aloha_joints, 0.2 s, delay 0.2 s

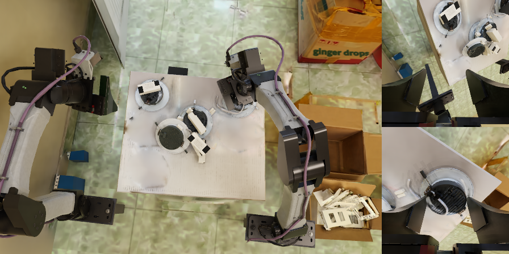R joints 19 121 87 -37 -5 -10, 409 -157 24, 27 18 -94, 51 -86 -2, 87. L joints 2 81 72 -56 25 6, 294 251 185, 39 -42 -82, -24 -91 35, 86. Camera 31 -28 1037, 25 3 -97, 11 -99 0
[0.036, 1.414, 1.250, -0.985, 0.444, 0.104, 0.99, 0.339, 2.113, 1.510, -0.643, -0.080, -0.172, 1.00]

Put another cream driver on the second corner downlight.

[0.036, 1.414, 1.250, -0.985, 0.444, 0.104, 1.00, 0.394, 1.916, 1.500, -0.771, -0.073, -0.159, 1.00]
